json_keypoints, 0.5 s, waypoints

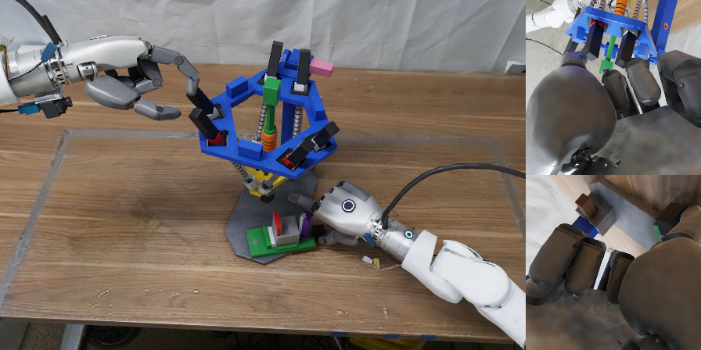R 525 -70 48, 50 31 -81, -56 -60 -57, 88, tips -44 -117 235, -42 -225 236, -7 -141 131, 15 -145 126, 32 -144 124. L 489 145 385, -20 -74 -64, 86 -44 25, 29, tips -49 141 237, -47 178 237, -18 134 146, 1 139 144, 16 150 121. Camera 2 10 853, 61 3 -79, 5 -100 1
{"right": {"points": [465.1, -107.8, 144.8, 554.7, -37.7, 78.6, 494.7, -102.7, 16.6], "thumb": [-43.5, -117.0, 235.3], "index": [-41.7, -224.6, 236.1], "middle": [-6.7, -140.7, 131.4], "ring": [15.2, -145.2, 126.4], "little": [31.7, -144.2, 124.2]}, "left": {"points": [512.5, 234.5, 462.0, 509.8, 134.4, 391.5, 467.8, 156.1, 379.2], "thumb": [-49.2, 141.4, 237.3], "index": [-47.1, 177.8, 237.3], "middle": [-17.5, 134.4, 146.0], "ring": [1.3, 138.5, 143.5], "little": [16.1, 149.7, 121.4]}}

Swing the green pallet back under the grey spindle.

{"right": {"points": [511.3, -93.6, 149.5, 601.8, -22.7, 84.6, 541.0, -88.7, 21.0], "thumb": [-43.5, -117.1, 235.3], "index": [-41.6, -224.4, 236.1], "ring": [15.2, -145.2, 126.3], "little": [31.7, -144.1, 124.4]}, "left": {"points": [512.4, 234.5, 462.1, 510.7, 134.0, 391.7, 466.9, 156.6, 379.0], "index": [-46.9, 177.1, 237.1]}}
